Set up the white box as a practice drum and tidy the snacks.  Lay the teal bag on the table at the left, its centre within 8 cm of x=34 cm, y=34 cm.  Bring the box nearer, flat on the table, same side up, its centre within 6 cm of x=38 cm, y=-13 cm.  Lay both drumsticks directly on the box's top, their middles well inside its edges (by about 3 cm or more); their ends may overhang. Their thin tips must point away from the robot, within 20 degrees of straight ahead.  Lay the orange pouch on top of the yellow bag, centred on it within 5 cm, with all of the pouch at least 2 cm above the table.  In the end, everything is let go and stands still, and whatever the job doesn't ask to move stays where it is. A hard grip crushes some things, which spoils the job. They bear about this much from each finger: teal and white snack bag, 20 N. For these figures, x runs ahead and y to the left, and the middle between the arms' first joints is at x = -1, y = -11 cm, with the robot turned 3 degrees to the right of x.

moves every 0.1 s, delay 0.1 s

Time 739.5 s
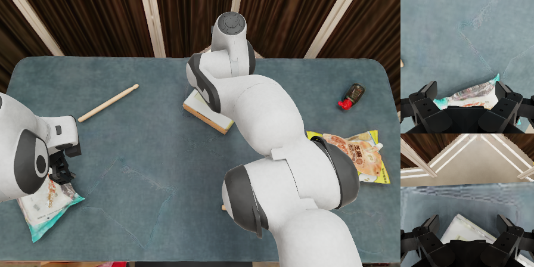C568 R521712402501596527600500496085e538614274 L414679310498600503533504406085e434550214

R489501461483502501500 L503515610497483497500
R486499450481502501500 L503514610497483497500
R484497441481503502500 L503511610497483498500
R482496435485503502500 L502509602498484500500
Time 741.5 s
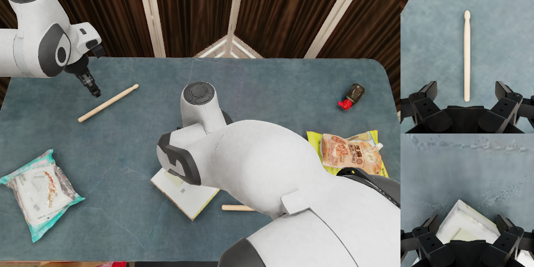C568 R502714326501600499599499490085e532572248 L417682364500600500560500420085e417570255

R503496489 L500497498
R503496489 L500498497
R503496489 L500498497
R502496491 L500498497
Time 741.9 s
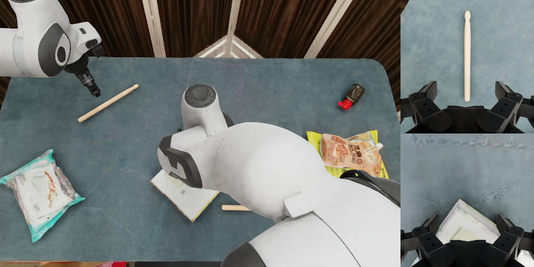C568 R502713325500600500599500490085e532571247 L417682364500600500560500420085e417570255

R501497494 L500498497
R500498498 L500498497
L500498497
R500501503 L500498497
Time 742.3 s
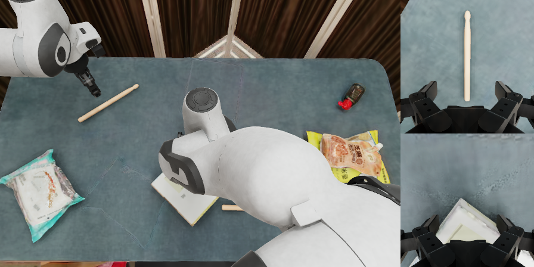C568 R502712323500600500600500490085e533569245 L417682364500600500560500420085e417570255

R500502503 L500499497
R500502503 L500500497
R499502503 L500501497
R499502503 L501501497
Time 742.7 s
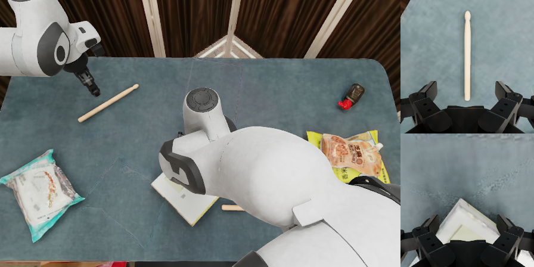C568 R503712323500600500599500490085e533569245 L417681364500600500560500420085e417569255

R499502503 L501501498
R499502503
R499502503
R499502503
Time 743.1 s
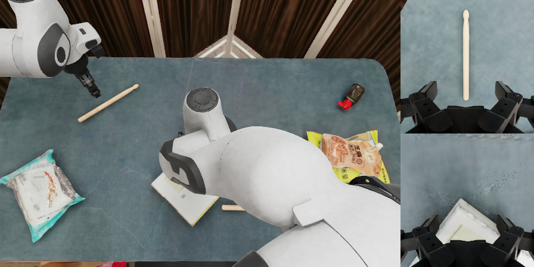C568 R503712323500600500599500490085e533569245 L418682363500600500560500420085e418569255

R499502503
R499502502
R499503502
R500503501
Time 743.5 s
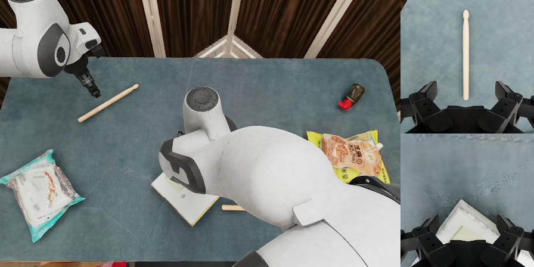C568 R502712323500600501599500490085e533569245 L418682363500600500560500420085e418569255

R500503500
hold
hold
hold
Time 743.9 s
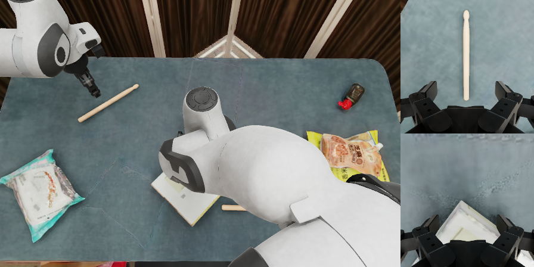C568 R502713324500600500599500490085e533570246 L418682363500600500560500420085e418569255

hold
hold
R501487506 L503515503500500500465
R503474511 L506529505500500500465
R504449509499501500500 L510550509500500500467
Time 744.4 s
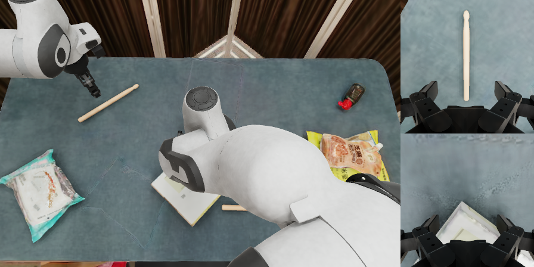C568 R502712325500600501599500490085e534569245 L418683363501600501560500420067e417570256

R505426503 L513568512499500501483
R519420481499516500500 L511570512
R532422459500530500500 L507565511
R548444435500544500500 L503550511
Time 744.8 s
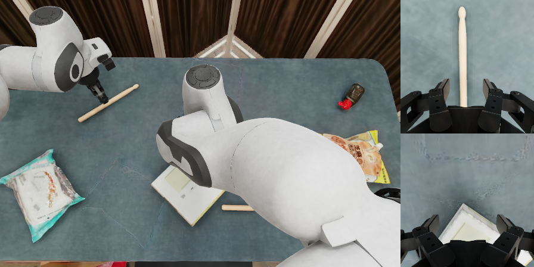C568 R504693328500600500597500477085e539562237 L422700363501600500559499419050e417575261

R559466417500552500500 L498536513
R563482406499556501500 L497524514
R563488404500559501500 L497518514
R561489407501559502500 L498515514
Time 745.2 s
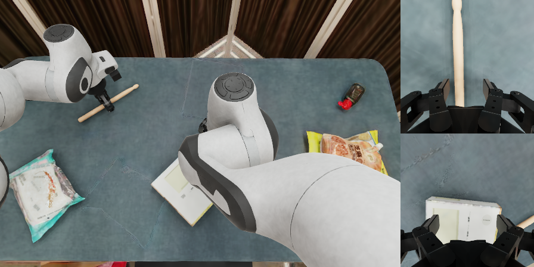C568 R522686308502600499570498428085e549553219 L421709363502600500559499420050e416580265

R560487409502560502500 L499514513
R554487418503554503500 L499512513
R548487426503548503500 L499510513
R533489443503535503500 L499509512
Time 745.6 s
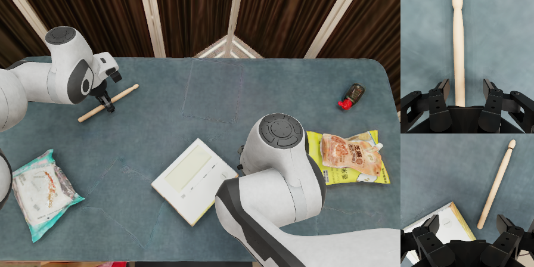C568 R539684287502600498518498402085e558549199 L422710363502600500559499419050e416581266

R521492457503523502500 L498508512
R509495471502512501500 L498508512
R502497480501506501500 L499507511
R499499485 L500505509
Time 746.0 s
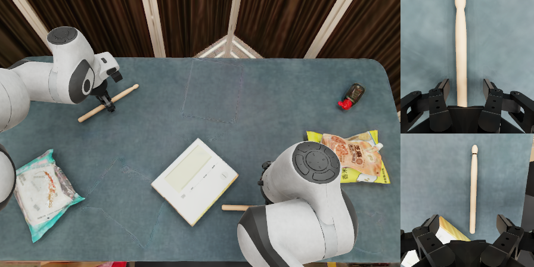C568 R545682279501600501499501400085e562549186 L421712365500600500560500420050e417583267

R499500487 L500502506
R499500488 L499499502
R499500488 L498497499
R499499489 L498496497
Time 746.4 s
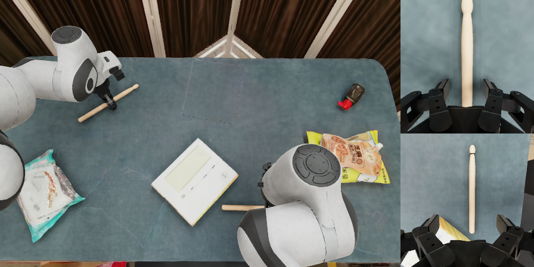C568 R545682278501600500498500400085e562550185 L421713367500600500560500420050e417585269

R499498491 L499497497
R499497494 L500497496
R499498498 L500497497
L500497497
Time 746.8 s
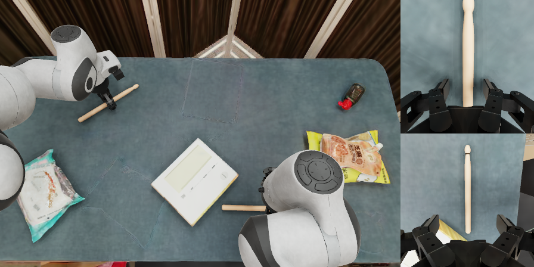C568 R545681276500600501498501400085e563550182 L421713367500600500560500420050e417585269

L500497497
R499501501 L500497497
R499502501 L500497497
R499502501 L500498497
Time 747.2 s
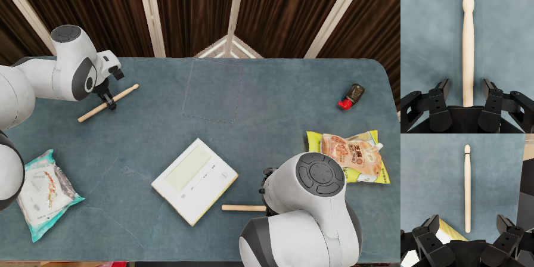C568 R545681276500600501498501400085e563550181 L421713367499600500560500420050e417585269

R499502501 L500499497
R499502501 L501500497
R499502501 L501501497
R499502501 L501501497
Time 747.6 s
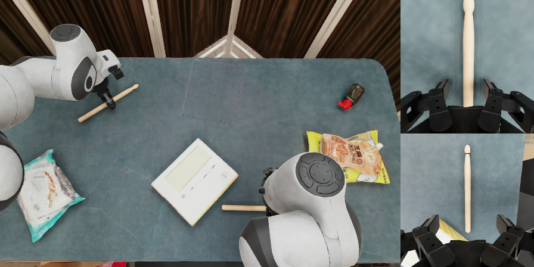C568 R545681276500600501498501400085e563550181 L421712367499600500560500420050e417584269

R499501501 L501500498
R499501501
R499501501
R499501502
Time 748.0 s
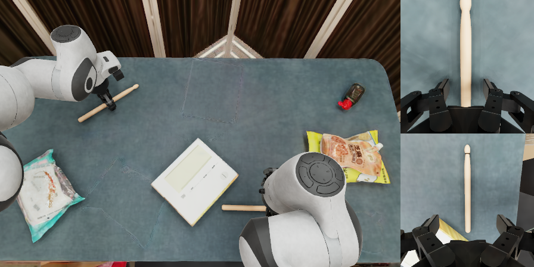C568 R544681276500600501498501400085e563550181 L421712366499600499560500420050e417584268

R500501502
R500501502
R500501502
R500500502
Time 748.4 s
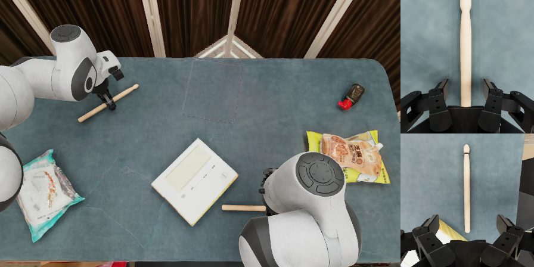C568 R544682276500600500497500400085e563550182 L421712366499600499560500420050e417584268

R500500502
R500499502
hold
hold
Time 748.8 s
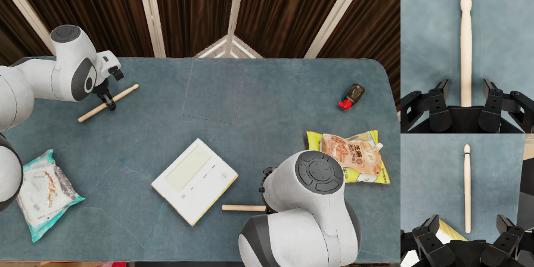C568 R544681276500600500497500400085e563550182 L421712366499600500560500420050e417584268

hold
L500501500500500499460
L500501500500500499460
L500501500500500499460
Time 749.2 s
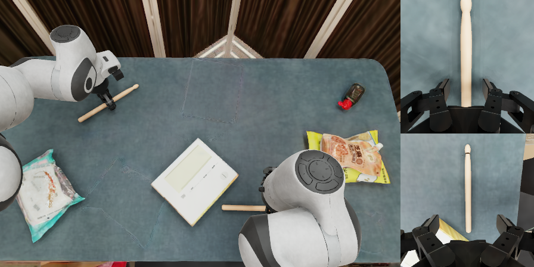C568 R544681276500600500497500400085e563550182 L421712366500600500560500420033e417584268

L500501500500500500467
L501501501500500500483
L501501501500500500485
L501501501500500500485
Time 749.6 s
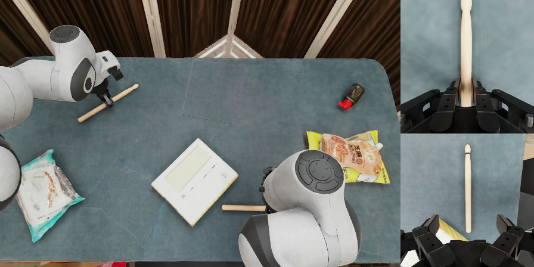C568 R545681276500600500498500400085e563550182 L421712366500600500560500420015e417584268

L501501501500500500485
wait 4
L501487501
L501473501
L501453500
L501434498
L511427484499496500490
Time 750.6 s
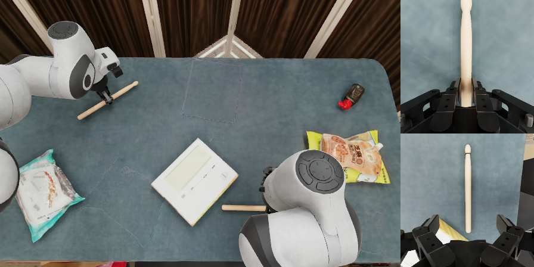C568 R545681276500600500498500400085e563550182 L422705368500600501561501421015e418580265

L521428470499492500490
L538449449498485500490
L550470432498479500490
L558487422498476501490
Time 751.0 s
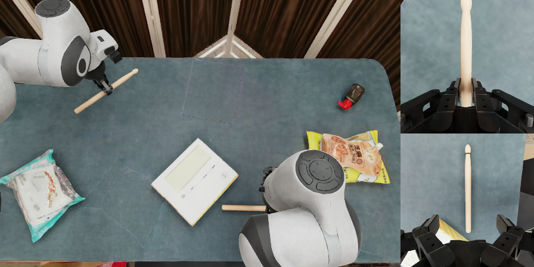C568 R545681276500600500498500400085e563550182 L431688361501600501569500427015e423569256

L561495419499475501490
L560496420499474501490
L558494422500473500490
L556492424500473501490
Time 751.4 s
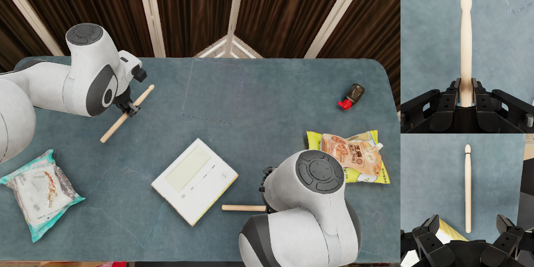C568 R545681276500600500498500400085e563550182 L451689339501600499584499446015e431560244

L555491426501473501490
L555491427501474501490
L556491428501474501490
L555492429501474501490
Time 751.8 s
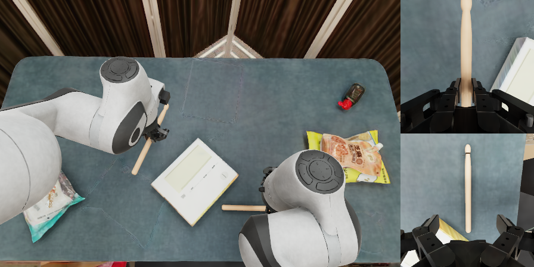C568 R544681276500600500498500400085e563550182 L470689319500600499595499470015e437555232

L555492430501473501490
L547500440502477500490
L538507450502480500490
L520518469502487500490
